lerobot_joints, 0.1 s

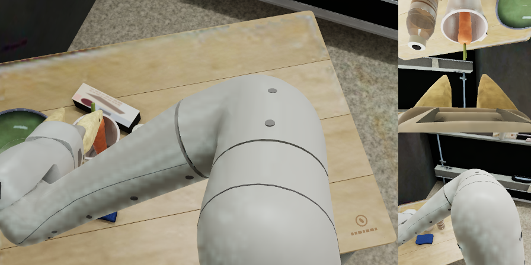R joints 32 29 57 105 -78 80 -56, 553 269 241, 79 -1 -62, 1 100 0, 57. Camera 155 23 1071, 42 4 -91, 9 -100 0
{"j1.pos": 32.3, "j2.pos": 28.5, "j3.pos": 57.3, "j4.pos": 105.5, "j5.pos": -77.6, "j6.pos": 79.9, "j7.pos": -56.2, "grip.pos": 38}

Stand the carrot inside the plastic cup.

{"done": true}
